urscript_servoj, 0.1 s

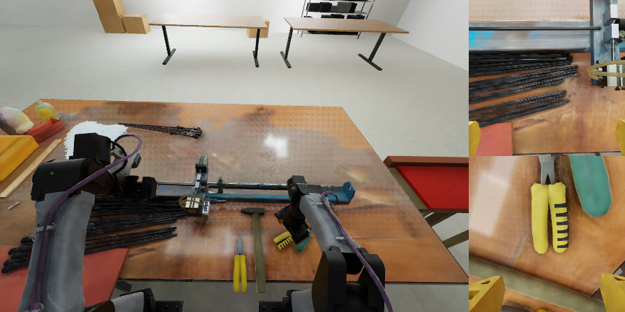R joints -3 84 62 -68 1 59, 241 -244 110, -1 -1 -100, -88 -47 2, 66. L joints 12 76 99 -84 7 11, 273 265 319, 49 -2 -87, -2 -100 2, 93. Camera -48 -24 799, 70 -2 -72, 0 -100 3
servoj([-0.0517, 1.4744, 1.0895, -1.1947, 0.0098, 1.0236]) # right
rq_move(73) # right
servoj([0.2054, 1.3289, 1.7204, -1.4619, 0.1229, 0.1843]) # left
rq_move(0) # left

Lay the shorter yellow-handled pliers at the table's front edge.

servoj([-0.0519, 1.4742, 1.0894, -1.1947, 0.0081, 1.0236]) # right
rq_move(72) # right
